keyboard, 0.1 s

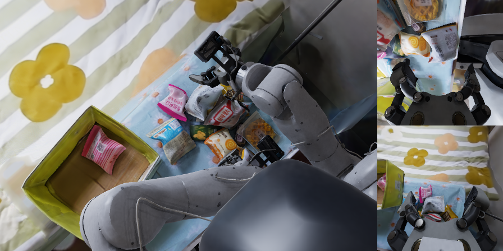R 41 935 352, -64 57 51, 63 1 78, 121. L 155 1059 57, 11 98 18, 65 6 -76, 120. Camera 1179, 0 98 18, 100 0 0

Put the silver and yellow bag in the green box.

L> d2 f1 e1
